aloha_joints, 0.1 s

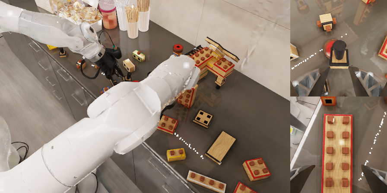R joints 23 -79 -62 -56 67 -12 66, 516 -104 63, -11 24 -97, 92 40 0, 74. L joints -16 -42 29 -98 -114 40 13, 526 119 76, 41 -32 -85, -56 -83 4, 30. Camera 133 -458 807, 42 46 -78, 74 -67 0
[-0.285, -0.732, 0.500, -1.703, -1.982, 0.693, 0.235, 0.40, 0.401, -1.378, -1.076, -0.984, 1.162, -0.209, 1.144, 0.97]

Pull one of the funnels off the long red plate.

[-0.289, -0.733, 0.497, -1.674, -2.045, 0.694, 0.312, 0.00, 0.401, -1.378, -1.076, -0.984, 1.162, -0.209, 1.144, 0.98]
